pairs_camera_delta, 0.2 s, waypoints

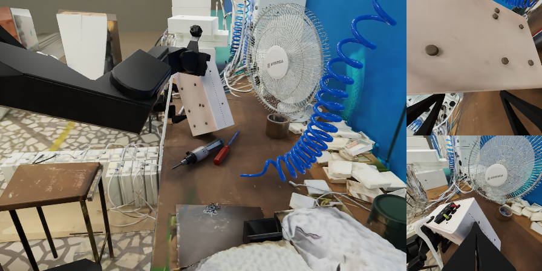R 5 -221 968, 49 -5 87, 85 25 -47, 0. L -53 -125 1145, 99 -5 -12, 4 99 -12, 99. Camera 546, 0 -88 -48

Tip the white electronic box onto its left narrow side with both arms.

R: position x=-15 y=-3 z=-3 rotation rx=+0.0 ry=-4.6 rz=-2.0 | L: position x=+12 y=-2 z=-39 rotation rx=-3.8 ry=+1.4 rz=-4.4 grip=+1
